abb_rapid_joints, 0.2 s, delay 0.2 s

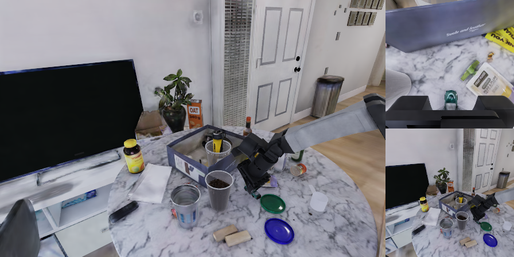R joints 11 135 99 -27 12 21, 506 75 40, 46 -13 -88, -24 -97 2, 23. Camera 255 596 572, 67 -61 -43, -70 -72 -6
MoveAbsJ [10.7,135.1,98.8,-27.4,12.4,21.4], vmax, fine, tool0;
g_MoveTo 22.7;

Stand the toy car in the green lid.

MoveAbsJ [7.8,120.1,76.3,-14.5,3.8,5.2], vmax, fine, tool0;
g_MoveTo 0.0;
